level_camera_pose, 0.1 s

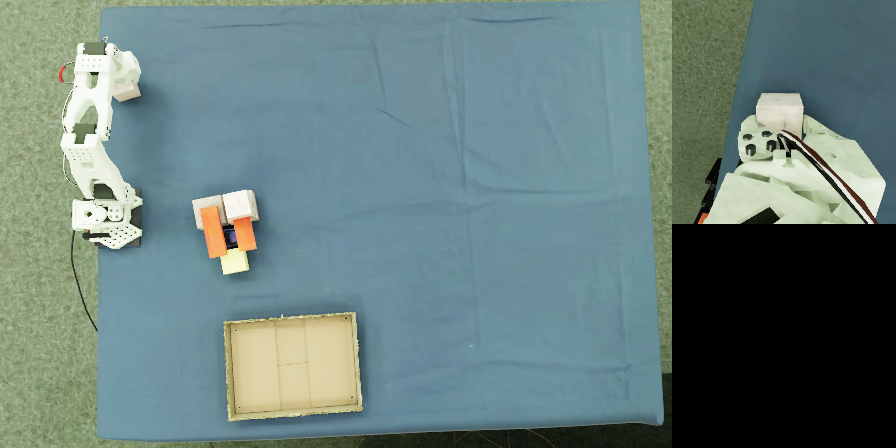R -349 1083 335, 0 100 1, 95 0 31, 40. Camera 1113, 2 100 8, 100 -2 0
R413771334500600501595500531040

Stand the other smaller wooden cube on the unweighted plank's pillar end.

R415766333500600499596501530000
